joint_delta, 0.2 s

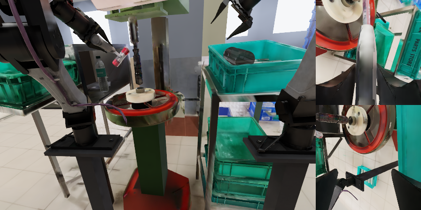R joints 7 75 93 -58 -29 36, 295 -171 337, 60 56 -57, 1 -72 -70, 86. L joints 21 47 71 -65 33 -28, 203 277 302, 79 -27 -54, 21 -71 67, 30. Camera -404 -5 277, 93 15 -34, 13 -99 -7

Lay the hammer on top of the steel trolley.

R459510530420534367501 L563524568500528618478
